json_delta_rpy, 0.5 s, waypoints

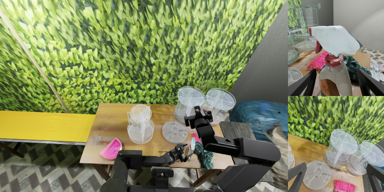R 426 -213 498, 94 1 -35, 12 -95 30, 99. L 348 -242 157, 43 -90 -4, -90 -43 0, 69. Camera -68 61 1170, 68 3 -73, 4 -100 -1

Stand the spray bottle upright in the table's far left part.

{"left": {"position": {"x": 13.2, "y": -22.2, "z": -1.6}, "rotation": {"roll": 0.2, "pitch": -0.2, "yaw": 0.3}, "grip": 0.70}}
